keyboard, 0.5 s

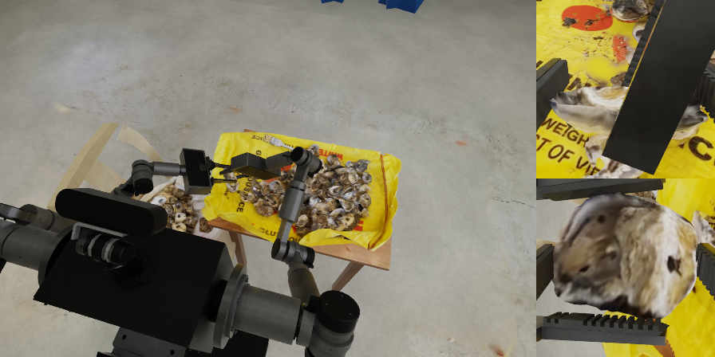R -138 937 589, -73 65 19, 68 71 18, 65. L -136 939 594, 83 50 24, 27 0 -96, 57. Camera 1069, 0 85 52, 100 0 0

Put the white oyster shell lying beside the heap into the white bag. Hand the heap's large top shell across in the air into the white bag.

R> z16 L> x41
